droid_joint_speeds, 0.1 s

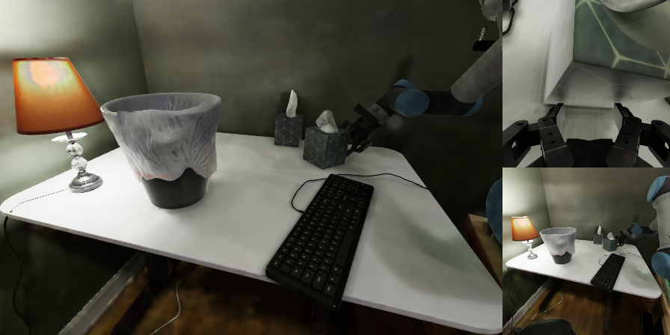R joints -251 -50 96 -133 -51 -137, 480 -502 45, 58 26 -77, 77 -49 41, 58. Camera 367 424 389, 44 -78 -44, -88 -48 0

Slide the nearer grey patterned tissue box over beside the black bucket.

[0.08, 0.00, 0.00, 0.05, 0.00, -0.03, 0.31]
